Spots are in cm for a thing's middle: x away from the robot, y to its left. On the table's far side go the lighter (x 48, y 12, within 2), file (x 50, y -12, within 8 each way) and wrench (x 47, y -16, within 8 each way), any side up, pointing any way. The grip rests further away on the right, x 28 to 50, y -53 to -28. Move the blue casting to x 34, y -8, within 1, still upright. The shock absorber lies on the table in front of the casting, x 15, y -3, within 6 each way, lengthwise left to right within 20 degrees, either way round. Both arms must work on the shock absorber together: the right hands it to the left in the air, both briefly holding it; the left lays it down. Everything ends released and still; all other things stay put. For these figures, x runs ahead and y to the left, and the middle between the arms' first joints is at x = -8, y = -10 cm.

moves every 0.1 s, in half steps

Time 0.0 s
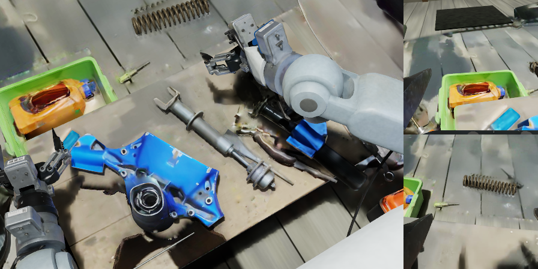C570 R510705378455561565581496559102e631664297 L416703325468527591595501533102e475695174

R522502479500498500464 L500500500494508502460
R543504460499496498464 L500500500488516501460
R572510432496492498473e591380487 L497500500482528503460
R591510410496490498491e603322490 L500504500476538505473e364464489
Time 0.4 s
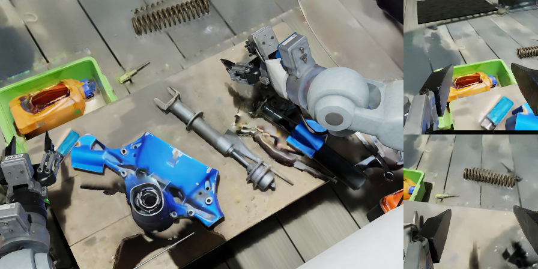C570 R521706370453561564579497561066e641648296 L418704325483537591599504517056e463693173

R604516401497488495500 L494520499473540507485e351450494
R600518392495486496500 L500536500472542505494
R604522391494488495500 L504548499471542504500
R605528388493486493500 L500546497471540504500
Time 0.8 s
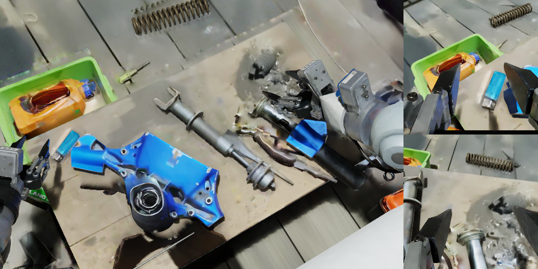C570 R541707351448561559574498567066e645599304 L420711324509555583598507484046e436682175

R611532387491488491500 L500546497471540504500
R614528391491490494500 L500546497472540505500e396432554
R611524394491490494500 L499544498472540505500e410436567
R613524400493492493500e490468493 L499544498472540505500
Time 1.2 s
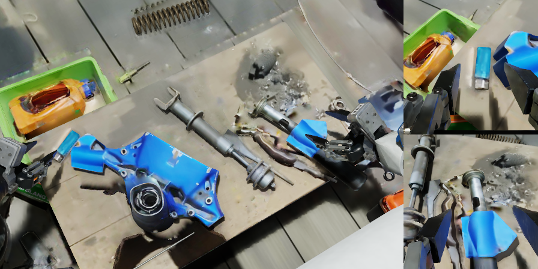C570 R559710333444564553568499573066e634580309 L422719323528569567591504458046e419671184

R593520424494496495500e510486480 L497534502478530503500
R569514448495498496500 L494524502485520503500
R534506476 L497512502492510503500
R515504494e505498494 L500504503
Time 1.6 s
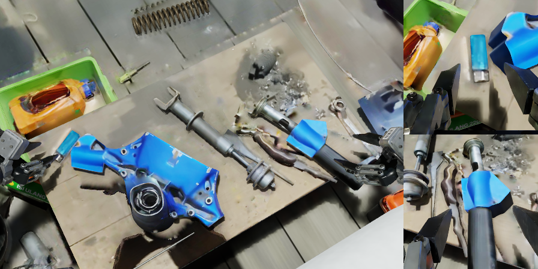C570 R573713321445568549566500575066e635578307 L422725324536577553582501443046e413666194

Re507500493
hold
hold
hold
L505522504499494498500
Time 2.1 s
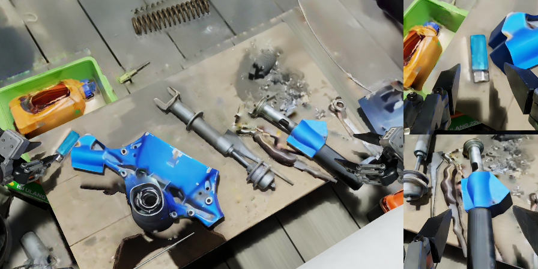C570 R573713321445567549566499575066e635577306 L422725324536577553583501444046e413667194

L509544509499486498500
L510560503500490500500
L506564498
L499552498
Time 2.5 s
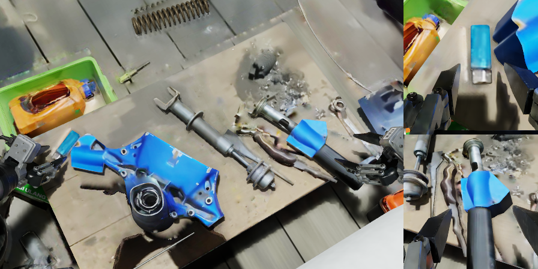C570 R573713321445567549566499575066e635577306 L423736325533577555585501448046e417671194

L499542498
L497520500500500500460
L497508500499500498460
L497502500500500500465
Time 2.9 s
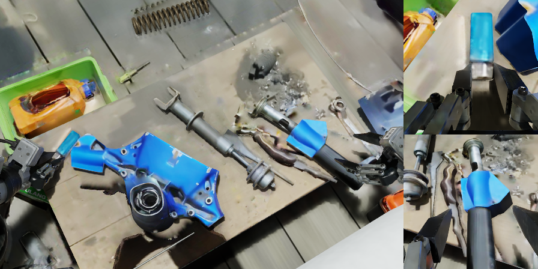C570 R573713321445567549566499575066e635577306 L423740325533577555586500448022e418672195

L500500500500500500478
L500500500500500500479
L500500500500500500479
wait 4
L497478500
L497456500
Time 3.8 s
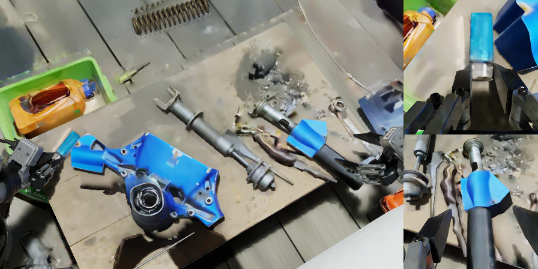C570 R573713321445567549566499575066e635577306 L423739324533577554586499448022e417672195

L456456490
L416468479503498500490
L416504479
L449528487
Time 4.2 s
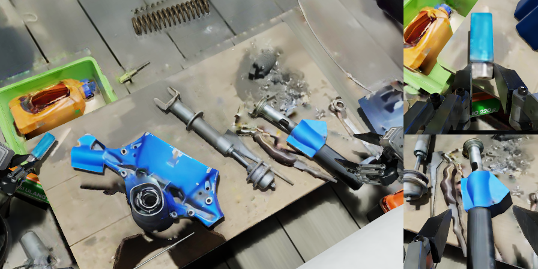C570 R573713321445567549566499575066e635577306 L411733321532577556586500449022e414667193

L484536494
L495532496
L500518500
L497508500
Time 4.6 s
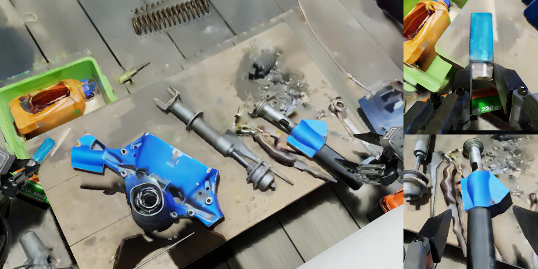C570 R573713321445567549566499575066e636578306 L410739320533577555586500449022e415669194

hold
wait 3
R490528507 L498500501500500500515
R479558515 L500498500500500500515
R475576520 L500498500500500500512
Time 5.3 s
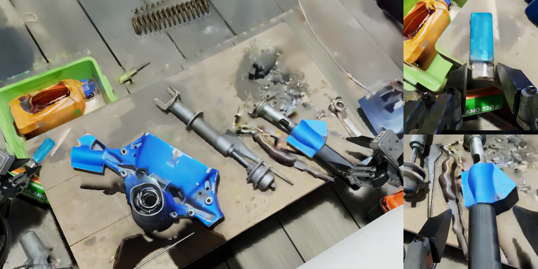C570 R570721322445568548566500576066e640586305 L409740320533577555586500449033e415669194

R480582520e553604474
R490572514e540590474
R499560508
R503534505503500500460 L500484500502510499500
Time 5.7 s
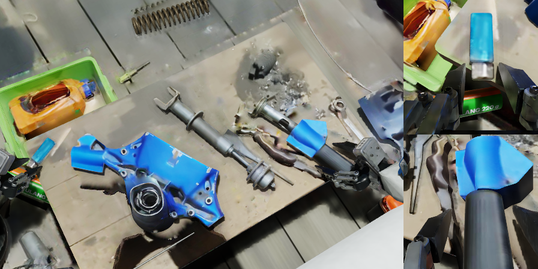C570 R568734324444567549566500575061e648602301 L410739320534576555585499448035e414668194

R502512503502500499460 L502470499503522498500
R502500503500500500460 L525450487504534495540
R498498501500500500460 L555438473504540492540
R498498501500500500460 L586436463505540494540
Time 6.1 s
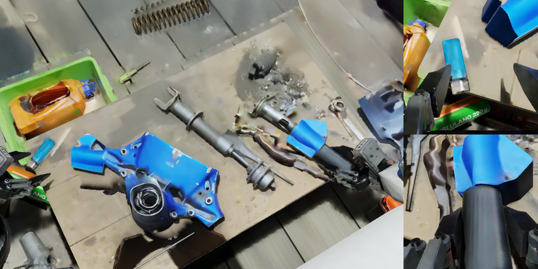C570 R569735324444567549566499575043e648604301 L416730317548573548572498431065e411665197

R500500500500500500460 L606438456505538494526
L622440450505540494515
L622442447505540494506e482468481
L620440448505540494500e479464488
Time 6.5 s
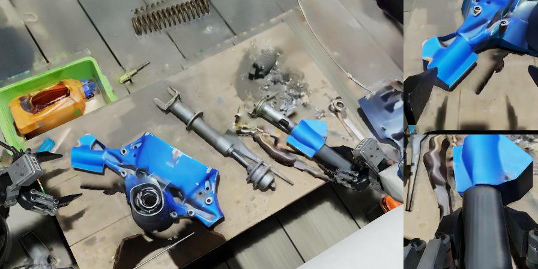C570 R569735324445567549566499575043e648604301 L441716307564569534548498412091e409660193

L618442448504540495500
L619440450504540495500
L616440449505538494500
L591452462505530494500e483472510
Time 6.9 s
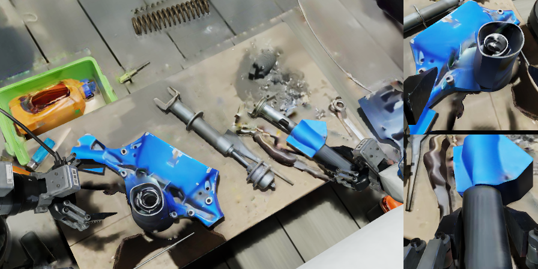C570 R569735324445567549566499575043e648604301 L464705297574565517523499403091e407657193

L568466471503522498500e479466512
L530486483501512502500
L513494493
L502500499
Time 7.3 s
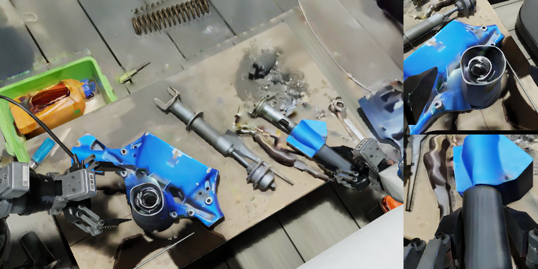C570 R569735324445567549566499575043e648603301 L470702294576564513516500401091e405654194

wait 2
R498474501
R498450501
R478444528
R460454553
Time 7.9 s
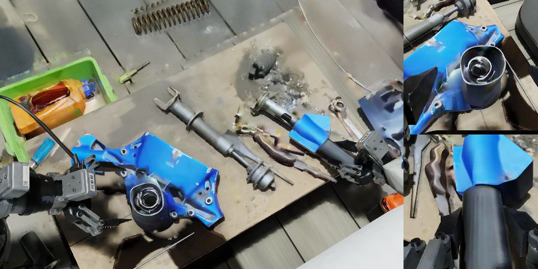C570 R569730325446569548566500575043e646596302 L470702294576564512516500401091e405654194

R445468578
R441480586
R442486588
R446488593505500504490
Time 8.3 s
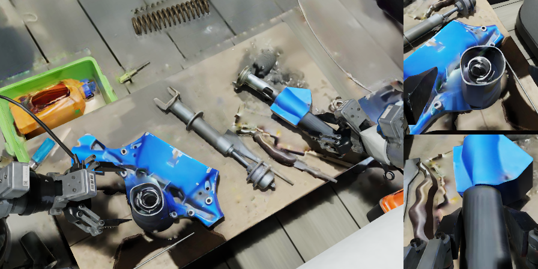C570 R558727341446569547566500575043e647599300 L471702294576564512516500401091e405654194

R460512568505500504490
R475536545
R492542520
R498530514
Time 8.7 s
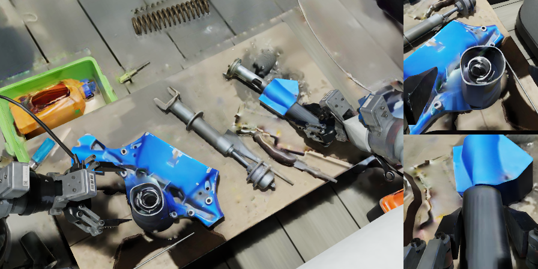C570 R555734348445568548566500575043e650610299 L471702294576564512516500401091e405654194

R497510510
R496500505
R496496505
R496496505
R498496504
R497496502
R497496502
R498496504
R498496504
R498496504
R497496502
R497496502
R498496504
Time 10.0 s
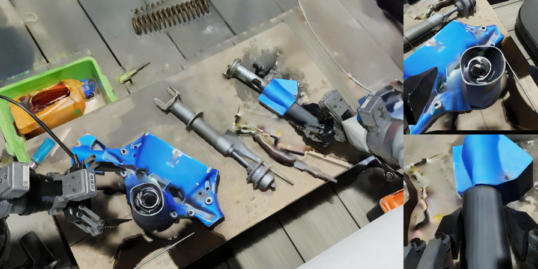C570 R555735349445568549566500575043e650613299 L471702294576564512516500401091e405654194

R498496504502500499524 L518520502500498500500
R497496502503500500524 L538540502500494500500
R497498502501500502521 L544560496
R500502500500500500507 L535568494e504508502
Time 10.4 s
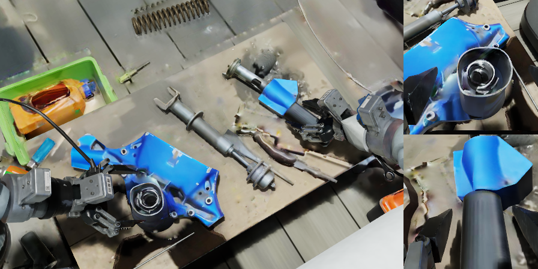C570 R554734349444567549566499575065e650613299 L476708294575564515518501402091e406657194

L518564497e501502504
L502560496
R500472500 L497534500498498501460
R499442498 L499514498498498501460
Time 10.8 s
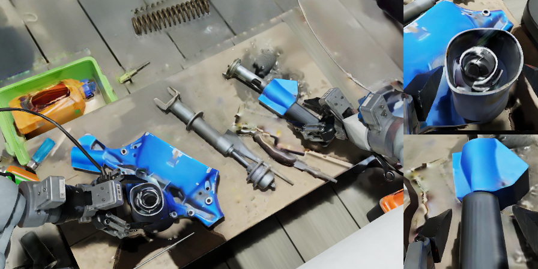C570 R554733349445567549566499575065e650611299 L478719294575564514518500402082e407658195

R460412482 L498502501500498500460
R423400464499500498500 L500500500500500500460
R384426445496500501486 L500502500500500500460e492486503
R365454439496500501486 L500502500500500500460e491484504
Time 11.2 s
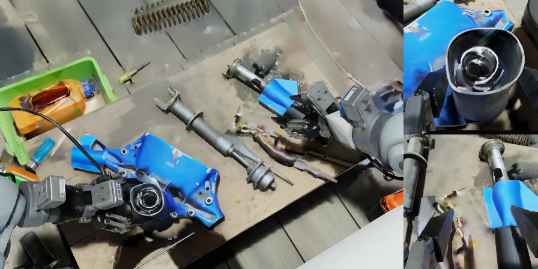C570 R540718343448570549567498574058e649609299 L478719294575564514519500402066e406657195

R357478435496502501490
R358482439
R387486453498500504500
R418490465
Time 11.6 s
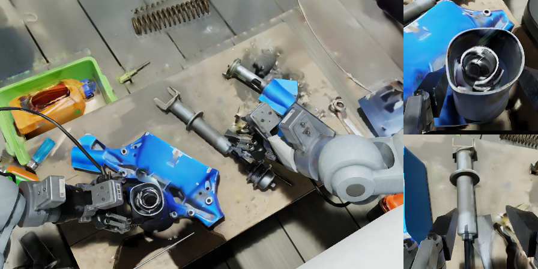C570 R516716332449571549568499573052e645643297 L478719294575564514518500402066e406656195

R458494483
R486498490
hold
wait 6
L495498513500506500490
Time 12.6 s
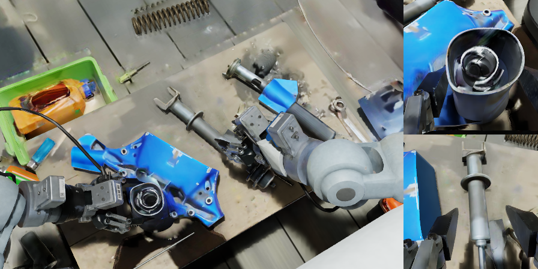C570 R513715331449571548568499573052e642650296 L478719294575564514518500402066e406656195

L490494527500512500490
L487494534500512500490
L486496532500508500490
L487496529501508502490e493486542
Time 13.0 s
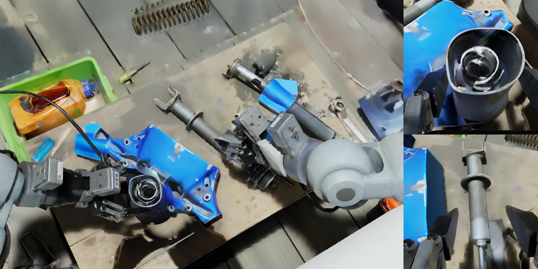C570 R513715331449571548568499573052e642650296 L477719298577564507509499400066e406658205

L489496523e489478533
L490496520501504502490
L490496520502504499490
L491496521502504499490
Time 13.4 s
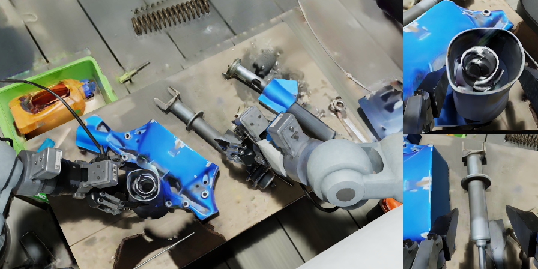C570 R513715331449571548568499573052e642650296 L476719301577564504506499400066e406656210

L489496523501504502490e493480532
L490496520501504502490e489474530
L492496513
L494496509
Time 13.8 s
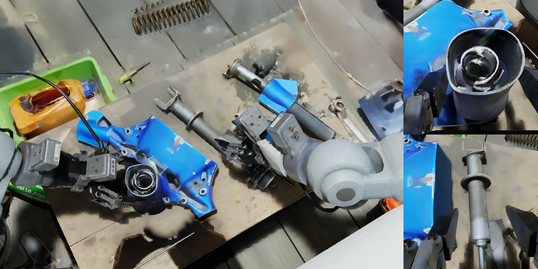C570 R513715331449571548568499573052e642650296 L475719303577564502503499400066e405653214

L496494508
L496494508
L497496507
L496496505
L496494505
L497494507
L497496507
L497496507
L496494505
L497494507
L497496507
L497496507502500499524
L497494507502500499524
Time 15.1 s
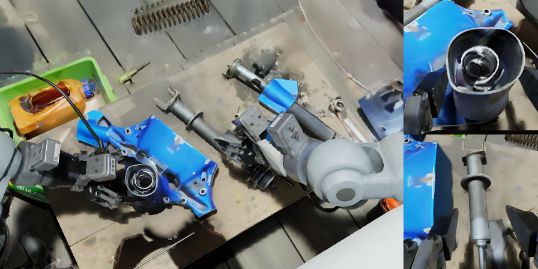C570 R513715331449571548568499573052e642650296 L475719303577564502503499400074e405653214

L496494505500498500521
L498494504500500500507
L498494504
L498494504
